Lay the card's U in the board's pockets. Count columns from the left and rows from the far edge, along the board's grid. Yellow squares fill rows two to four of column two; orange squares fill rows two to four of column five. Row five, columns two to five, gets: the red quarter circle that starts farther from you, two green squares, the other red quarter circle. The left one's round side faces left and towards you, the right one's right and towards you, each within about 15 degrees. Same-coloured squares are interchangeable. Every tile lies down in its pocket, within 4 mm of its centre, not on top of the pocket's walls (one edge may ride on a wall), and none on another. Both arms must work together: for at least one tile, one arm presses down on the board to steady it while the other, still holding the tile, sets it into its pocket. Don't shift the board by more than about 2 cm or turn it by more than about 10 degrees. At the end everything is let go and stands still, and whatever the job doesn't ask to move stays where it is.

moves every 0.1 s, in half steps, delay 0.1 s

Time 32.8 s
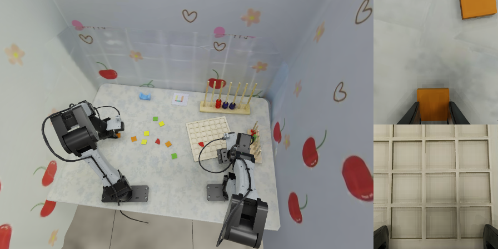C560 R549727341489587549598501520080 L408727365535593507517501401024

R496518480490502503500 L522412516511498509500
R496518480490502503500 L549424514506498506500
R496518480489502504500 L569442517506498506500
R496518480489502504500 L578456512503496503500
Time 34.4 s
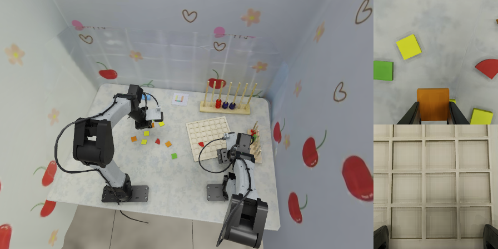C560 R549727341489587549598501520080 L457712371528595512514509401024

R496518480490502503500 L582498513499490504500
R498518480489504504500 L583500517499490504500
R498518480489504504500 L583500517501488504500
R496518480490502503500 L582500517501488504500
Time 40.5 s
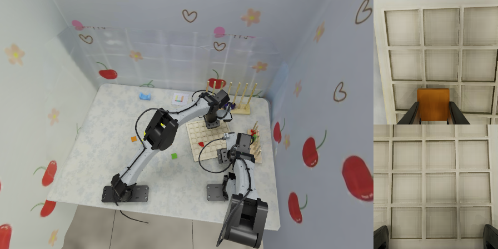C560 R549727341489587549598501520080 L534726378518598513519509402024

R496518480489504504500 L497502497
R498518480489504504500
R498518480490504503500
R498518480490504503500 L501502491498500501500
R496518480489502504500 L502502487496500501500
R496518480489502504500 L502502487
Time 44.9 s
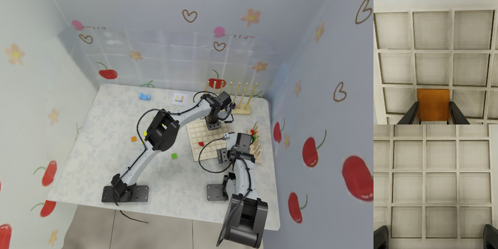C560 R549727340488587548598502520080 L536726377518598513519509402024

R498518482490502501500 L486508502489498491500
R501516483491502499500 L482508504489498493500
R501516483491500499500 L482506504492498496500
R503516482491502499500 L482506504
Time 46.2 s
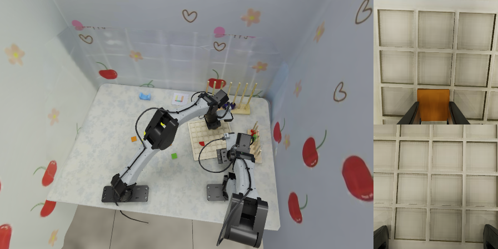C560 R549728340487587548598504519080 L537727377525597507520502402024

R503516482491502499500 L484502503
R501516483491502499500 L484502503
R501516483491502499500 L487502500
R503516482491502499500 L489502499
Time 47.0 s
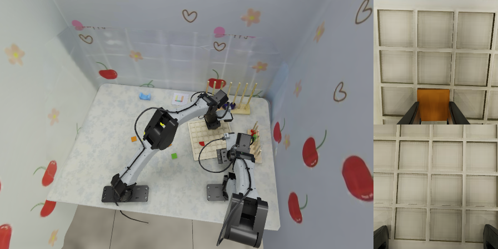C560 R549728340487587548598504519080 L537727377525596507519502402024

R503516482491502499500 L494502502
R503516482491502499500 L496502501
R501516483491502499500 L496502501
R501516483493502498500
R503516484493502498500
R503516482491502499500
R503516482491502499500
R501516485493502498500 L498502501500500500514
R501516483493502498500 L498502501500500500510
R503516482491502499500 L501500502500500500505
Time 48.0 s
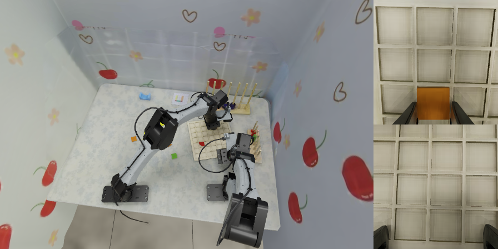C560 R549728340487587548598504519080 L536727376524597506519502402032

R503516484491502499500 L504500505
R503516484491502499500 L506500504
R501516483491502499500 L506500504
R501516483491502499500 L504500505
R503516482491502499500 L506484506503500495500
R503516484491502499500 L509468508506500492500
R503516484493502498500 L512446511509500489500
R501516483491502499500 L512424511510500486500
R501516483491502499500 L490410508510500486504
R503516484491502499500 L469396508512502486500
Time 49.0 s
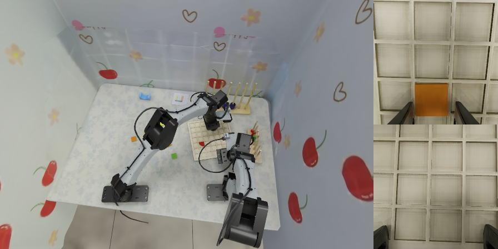C560 R549728340487587548598504519080 L535727376523597506519502402035

R503516484491502499500 L449396511513502483500
R503516482491502499500 L440404511515504482500
R501516483491502499500 L441420507513506483500
R501516483493502498500 L442436502510508484500
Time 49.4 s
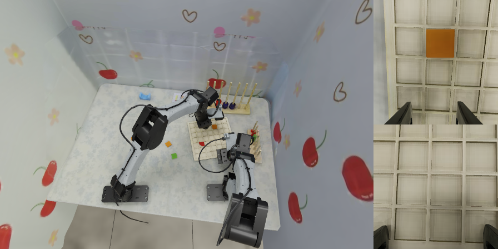C560 R549728340487587548598504519080 L522720376523597508521503402037

R503516482491502499500 L441442500510508484500
R503516484491502499500 L446444501511508482500
R503516484493502498500 L446442501511510482500
R501516483491502499500 L446442501511510482500
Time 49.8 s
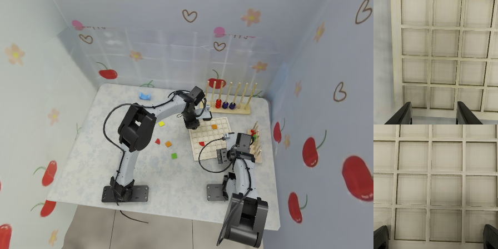C560 R549728340487587548598504519080 L508719375522597508520503402037

R501516483491502499500 L448446502511510482500
R503516484491502499500 L446448503513510481500
R503516484491502499500 L444450502513510481500
R503516482491502499500 L446450503513510483500
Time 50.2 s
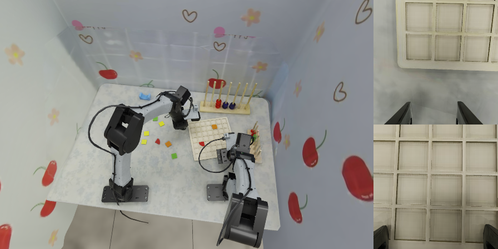C560 R549728340487587548598504519080 L494718373524597508520503402037

R501516483491502499500 L447450505513512483500
R501516483493502498500 L444452504513512483500
R503516484491502499500 L447454505513512483500
R503516484491502499500 L445456505513512483500
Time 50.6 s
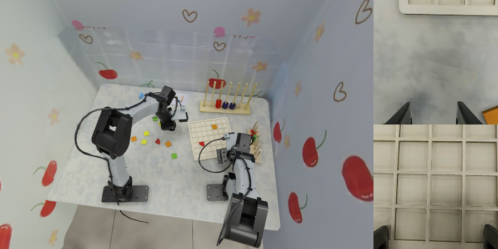C560 R549728340487587548598504519080 L480717372525597507519503402037

R503516482491502499500 L444458504514512485500
R501516483491502499500 L446460501514512485500
R501516483491502499500 L444460502514512485500
R503516484491502499500 L441460500514512485500
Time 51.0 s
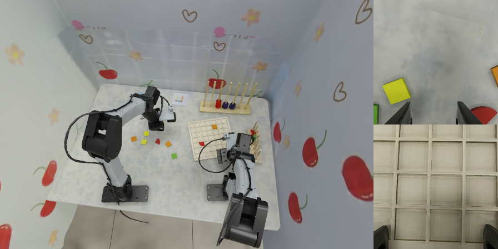C560 R549728340487587548598504519080 L467717371527596508518503402037

R503516484491502499500 L442462502515512487500
R503516482491502499500 L446472503517514486500
R501516483491502499500 L456482506517514488500
R501516483493502498500 L462486506515512489500
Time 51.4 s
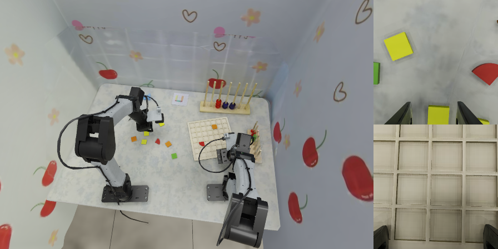C560 R549728340487587548598504519080 L454717370528596508518503402037

R503516484491502499500 L473484509515512489500
R503516482491502499500 L490478514515510489500
R503516482491502499500 L499484515515510489500
R501516483493502498500 L503490516515508489500
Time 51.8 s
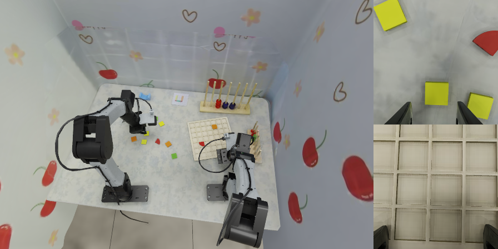C560 R549728340487587548598504519080 L447719368529595507515503401037

R501516483491502499500 L503494516513506489500
R503516484491502499500 L505494515513506489500
R503516484491502499500 L507496515511506490500
R503516484491502499500 L506498513510504491500
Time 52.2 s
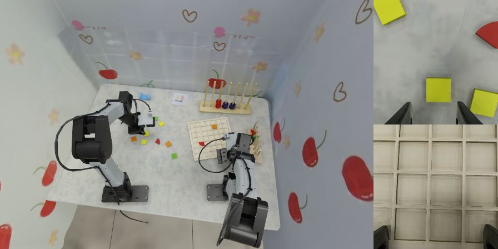C560 R549728340487587548598504519080 L445721368530595509513505401037

R501516483491502499500 L507500515510504491500
R501516483491502499500 L507498515510504491500
R503516482491502499500 L509494516510504491500
R503516484491502499500 L511488515510504491500
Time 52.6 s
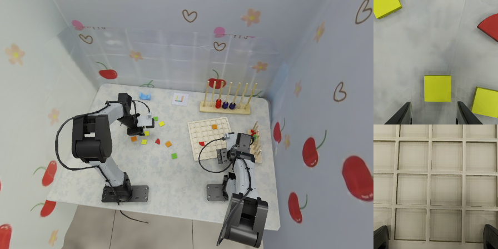C560 R549728340487587548598504519080 L444723368531595509513505401037

R503516484491502499500 L514486517510502491500
R501516483491502499500 L514486517510502491500
R501516483491502499500 L514486517510502491500
R503516484491502499500 L510486511506502494500
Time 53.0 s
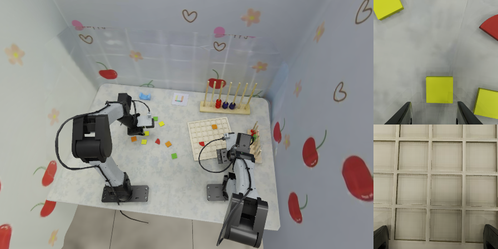C560 R549728340487587548598504519080 L445723369532594510512506401037

R503516484491502499500 L507488508505502496500
R503516482491502499500 L505490509
R501516483491502499500 L502490508
R501516483491502499500 L501492508
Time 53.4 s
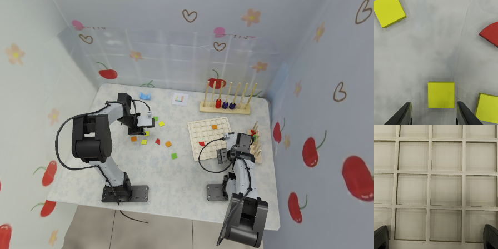C560 R549728340487587548598504519080 L446723369534593510512507401037

R503516484491502499500 L500492506
R503516484493502498500 L500492506
R503516482491502499500 L500492506
R501516483491502499500 L500492506
R501516483491502499500 L500492506
R503516484493502498500 L500494506
R503516484493502498500 L499496504
R503516482491502499500 L499496504
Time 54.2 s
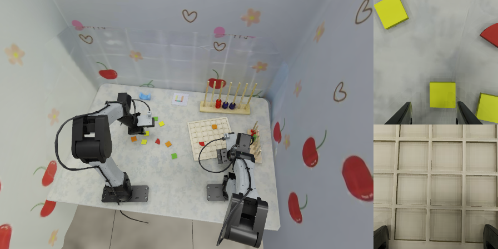C560 R549728340487587548598504519080 L446722369534593511512508401037

R501516483491502499500 L499496504
R501516483491502499500 L499498504
R503516484491502499500
R503516484491502499500
R503516482491502499500
R501516483491502499500 L499510496496500499500
R501516483493502498500 L500516494494500500500
R503516484493502498500 L501522491492500501500
R503516484491502499500 L503526489489500499500
R503516482491502499500 L500532487487500500500
R501516483491502499500 L501538485485500499500
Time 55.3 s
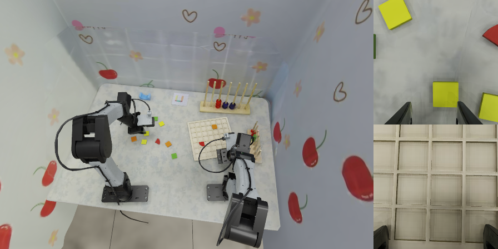C560 R549728340487587548598504519080 L446722370534593512512508401037

R501516483491502499500 L501538485485500499500
R503516484493502498500 L500532487487500500500
R503516484491502499500 L501526489489500499500
R503516482491502499500 L501522491492500501500
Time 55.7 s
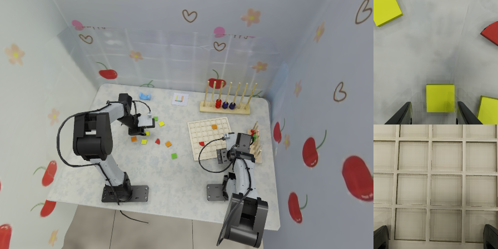C560 R549728340487587548598504519080 L446725369534594508512504401037

R501516483491502499500 L501520491492500501500
R501516483491502499500 L499520492492500501500
R503516484491502499500 L499520492492498501500
R503516484491502499500 L499516492494498500500
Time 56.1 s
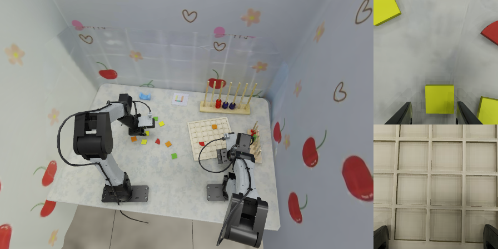C560 R549728340487587548598504519080 L446726369534594507512503401037

R503516482491502499500 L500508494
R501516483491502499500 L499506496
R501516483491502499500 L499506496
R503516484491502499500 L501504496
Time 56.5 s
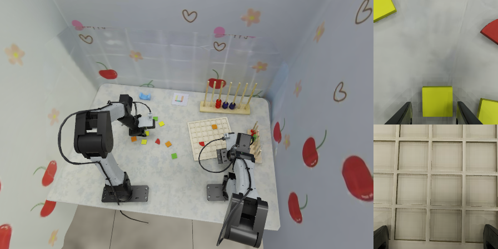C560 R549728340487587548598504519080 L446727368534594506512502401037

R503516484491502499500 L501502496
R503516482491502499500 L501502496
R501516483491502499500 L499502496
R501516483493502498500 L499502496
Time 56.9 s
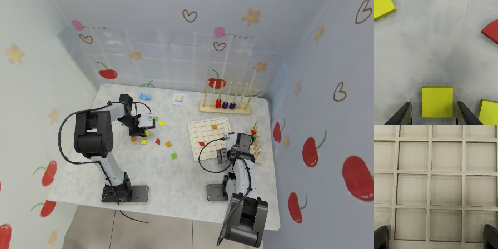C560 R549728340487587548598504519080 L446727368534594506512501401037

R503516484491502499500 L501502496
R503516484491502499500 L501502496
R503516482491502499500 L501502496
R501516483491502499500 L501502496
R501516483493502498500 L501502496
R503516482491502499500 L499484503506500500500
R503516484491502499500 L499464511513500500500
R503516484491502499500 L500464513513502500500
R501516483491502499500 L499468511513502500500
R501516483491502499500 L501478508508500499500
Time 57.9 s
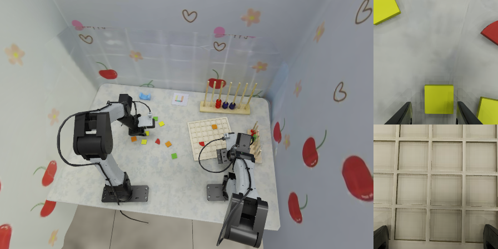C560 R549728340487587548598504519080 L446725369534594508512504401037

R503516482491502499500 L502482506506500500500
R503516484493502498500 L502482506506502500500
R503516484491502499500 L500482506506500500500
R501516483491502499500 L499484504
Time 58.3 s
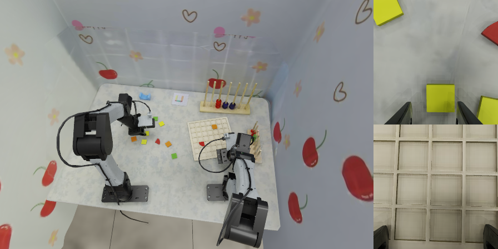C560 R549728340487587548598504519080 L446724369534593509512505401037

R501516483491502499500 L501490502
R503516484493502498500 L500496500
R503516484491502499500
R503516482491502499500
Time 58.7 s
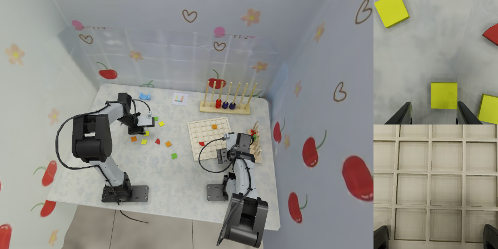C560 R549728340487587548598504519080 L446723370534593511512507401037

R501516483491502499500
R501516483493502498500
R503516484491502499500 L502506499497500499500
R503516484491502499500 L503514497496500499500
R503516482491502499500 L503514497
R501516483491502499500 L502520493492500501500
R501516483493502498500 L501524491489500499500
R503516484493502498500 L503530489487502500500
R503516484491502499500 L503534489487502500500
R503516482491502499500 L502530493489500499500
R501516483491502499500 L502524493491500499500
R501516483493502498500 L502520493494500500500
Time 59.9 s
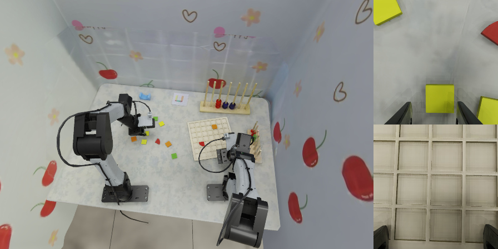C560 R549728340487587548598504519080 L446725369534594508512504401037

R503516484491502499500 L503518495494500500500
R503516484491502499500 L502518493494500500500
R503516482491502499500 L502518493494500500500
R501516483491502499500 L502514493494500500500
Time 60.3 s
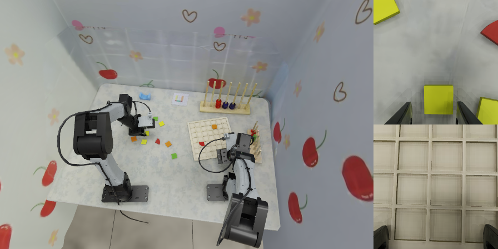C560 R549728340487587548598504519080 L446726369534594507512503401037

R501516483491502499500 L501510496
R503516484493502498500 L501504497
R503516484491502499500
R503516482491502499500
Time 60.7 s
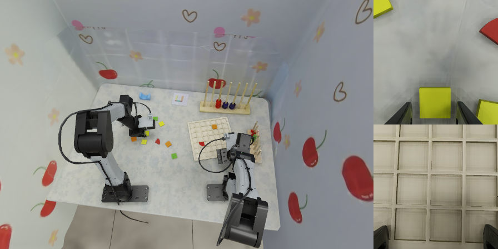C560 R549728340487587548598504519080 L446727368534594505512501401037

R501516483491502499500
R501516483493502498500
R503516484491502499500
R503516484491502499500 L500502500
R503516482491502499500
R501516483491502499500
R501516483491502499500
R503516484491502499500
R503516484491502499500
R503516484491502499500
R501516483491502499500
R501516483491502499500
R503516484491502499500
R503516484491502499500
R503516482491502499500
R501516483491502499500
R501516483491502499500
R503516484493502498500
R503516484491502499500 L500500500500502500481
R503516482491502499500 L500500500500502500481
R501516483491502499500 L500500500500500500490
R501516483493502498500 L500500500500500500495
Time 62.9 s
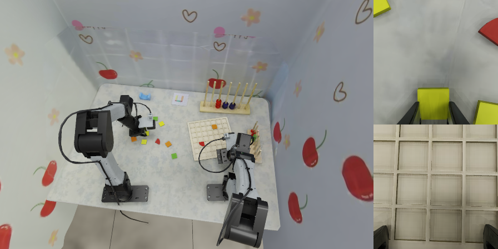C560 R549728340487587548598504519080 L446728368534594505512500401024

R503516484491502499500 L500500500500500500495
R503516484491502499500 L500500500500500500495
R503516482491502499500 L501476508508500499505
R501516483491502499500 L499454517517500501500
R501516483493502498500 L512430517518500503500
R503516484491502499500 L526408517516500503500
R503516484491502499500 L551416519512498504500
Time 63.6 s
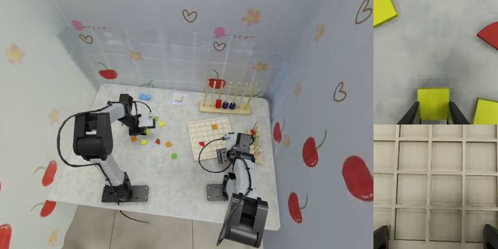C560 R549728340487587548598504519080 L447724367534594506511503401024

R503516484491502499500 L564424534516494503500
R501516483491502499500 L568434533514492504500
R501516483491502499500 L571446529511490503500
R503516484491502499500 L576454532512490504500
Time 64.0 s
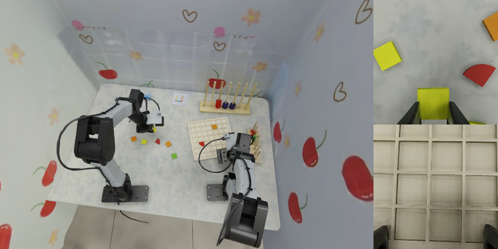C560 R549728340487587548598504519080 L458717368532595507509504400024

R503516484491502499500 L575462528511488503500
R503516482491502499500 L577470529509488503500
R501516483491502499500 L578476531508488504500
R501516483491502499500 L576480534508488504500
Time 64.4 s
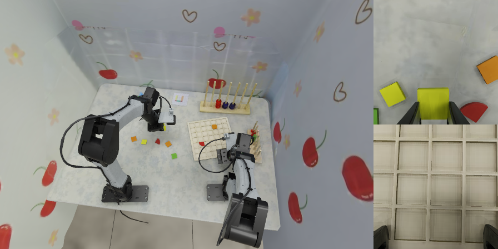C560 R549728340487587548598504519080 L471714368529595508509506401024

R503516484491502499500 L578480533509488501500
R503516484491502499500 L582480532509488501500
R501516485491502499500 L582478532509488501500
R501516483491502499500 L584478531509488501500
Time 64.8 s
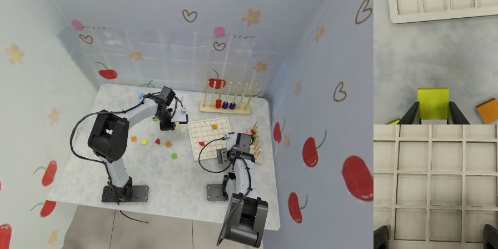C560 R549728340487587548598504519080 L485715370527596509510507401024

R503516482491502499500 L582480532509488501500
R503516484493502498500 L579480529507490502500
R503516484491502499500 L578492527507490502500
R501516483491502499500 L578502527507490502500
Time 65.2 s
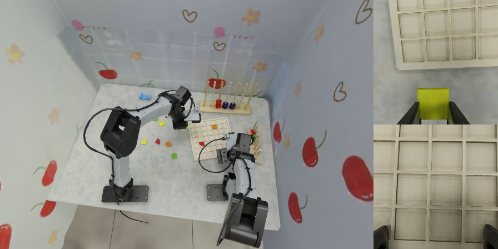C560 R549728340487587548598504519080 L499715372525596511511508401024

R501516483491502499500 L573506524507490502500
R503516484493502498500 L550498524507490502500
R503516484491502499500 L533502525508492499500
R503516482491502499500 L525506525508492499500
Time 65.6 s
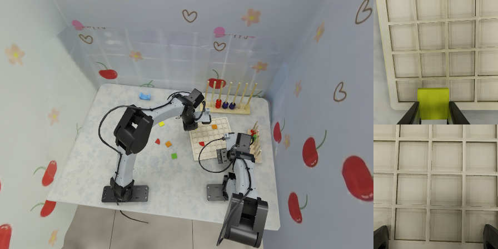C560 R549728340487587548598504519080 L509719372522597511512508401024

R501516483491502499500 L525512525508494499500
R501516483491502499500 L526512521508494499500
R503516484493502498500 L522498522508496499500
R503516484491502499500 L516494522508496498500
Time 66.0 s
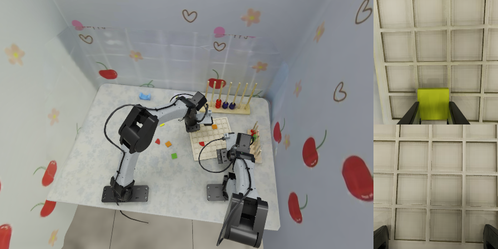C560 R549728340487587548598504519080 L511724372520597511514509401024

R503516482491502499500 L511492522506496498500
R501516483491502499500 L508496518
R501516483491502499500 L508498518504498501500
R503516484491502499500 L508500518
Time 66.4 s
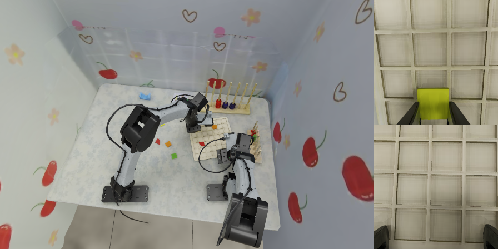C560 R549728340487587548598504519080 L511726372519598511514508401024

R503516484493502498500 L508502516504498501500
R503516484491502499500 L505504515
R501516483491502499500 L505504515
R501516483491502499500 L505504515
R503516484491502499500 L505504515
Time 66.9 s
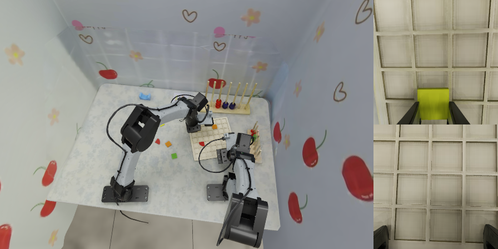C560 R549728340487587548598504519080 L512726373519598511514508401024

R503516482491502499500 L504500513
R503516482491502499500 L504500511
R501516485493502498500 L502500508
R501516483493502498500 L502500508
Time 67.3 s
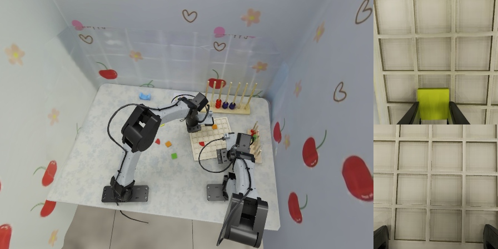C560 R549728340487587548598504519080 L512726373519597512514509401024

R503516482491502499500 L502500506
R503516482491502499500 L499500504
R503516484491502499500
R501516483491502499500
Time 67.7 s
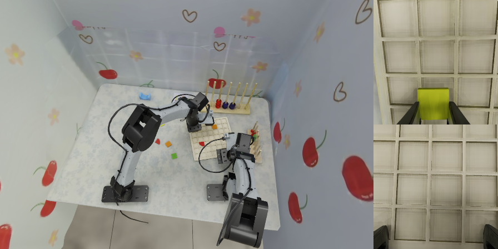C560 R549728340487587548598504519080 L513726374519597512514509401024

R501516483491502499500
R503516484493502498500
R503516484491502499500 L501500497498498501500
R503516482491502499500 L505498490
R501516483491502499500 L505498490
R501516483491502499500 L508498487
R503516484491502499500 L511500488
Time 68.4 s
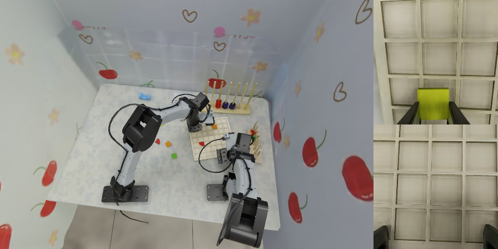C560 R549728340487587548598504519080 L513726374518597513516511402024

R503516484491502499500 L515500489497502499500
R503516482491502499500 L518500490499502496500
R501516483491502499500 L513500489
R501516485493502498500 L510500491
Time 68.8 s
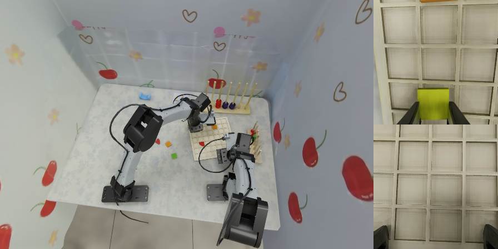C560 R549728340487587548598504519080 L514726374518597514516512402024

R503516484491502499500 L507500489
R503516482491502499500 L507498489
R503516482491502499500 L507498489
R501516483491502499500 L507500489
R501516483491502499500 L507500489
R503516484491502499500 L505500490
R503516484491502499500 L504498492
